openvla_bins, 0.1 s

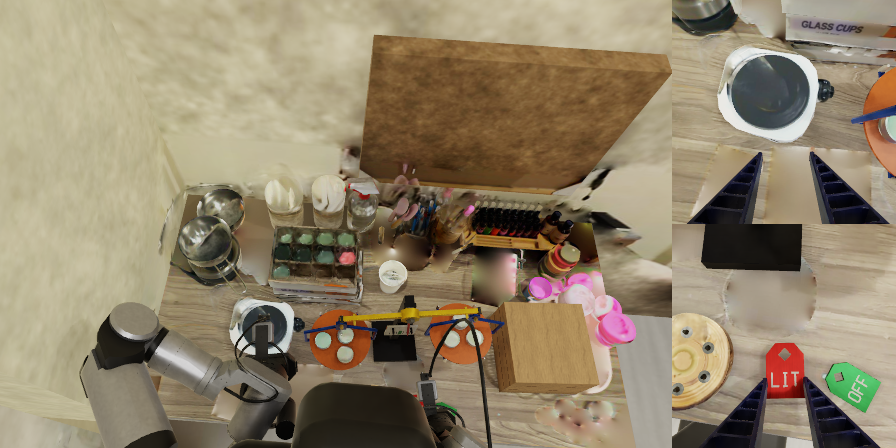R 200 447 1207, -8 -2 100, 99 -8 8, 35. L -150 302 1163, -6 -12 99, 100 -5 6, 46. Camera 1301, 2 -48 -88

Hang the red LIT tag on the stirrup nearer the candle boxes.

128 127 127 128 128 128 0 128 128 128 128 128 128 113
